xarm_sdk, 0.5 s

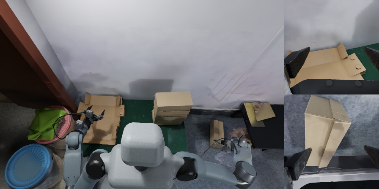R 326 -694 155, 47 13 -87, -14 99 7, 100. L 417 325 516, 92 -28 -29, -29 -96 1, 101. Camera -143 9 1606, 53 0 -85, 3 -100 2
right.set_servo_cartesian([326.0, -694.2, 155.1, 175.5, 28.7, -174.1])
right.set_gripper_position(839)
left.set_servo_cartesian([417.1, 325.0, 516.0, 178.0, -73.3, -15.1])
left.set_gripper_position(850)

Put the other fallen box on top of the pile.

right.set_servo_cartesian([342.7, -710.7, 146.1, 178.0, 19.5, -185.0])
right.set_gripper_position(850)
